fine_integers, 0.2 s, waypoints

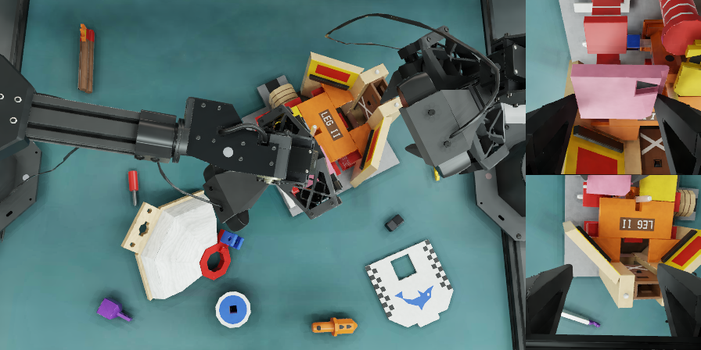R 22 -168 255, 2 40 -92, 84 49 23, 61. L 2 -76 120, 18 -32 -93, 89 46 1, 53. Camera -158 14 784, 21 -3 -98, 0 -100 3
2238,-16822,25461,-13989,-25517,-5422,6133,158,-7640,11971,14528,23982,-2634,5301

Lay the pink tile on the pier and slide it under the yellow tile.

2219,-17014,25184,-14012,-25541,-5334,6125,-216,-7827,12467,14463,23934,-2792,1171
